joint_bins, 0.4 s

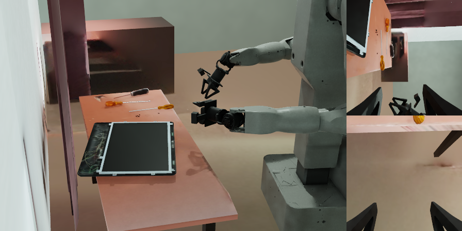R joints 11 -39 12 110 -53 -51 -22, 496 -297 78, 56 9 -82, 14 -99 -1, 63. L joints -1 16 -7 -92 100 45 0, 590 107 166, 61 -79 -8, 1 -9 100, 48. Torso joints -485. Base. Camera 793 1827 877, -6 -92 -39, -100 6 0

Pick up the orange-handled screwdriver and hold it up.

128 128 128 128 128 128 128 182 128 128 128 128 128 128 128 140 128 144 128 128
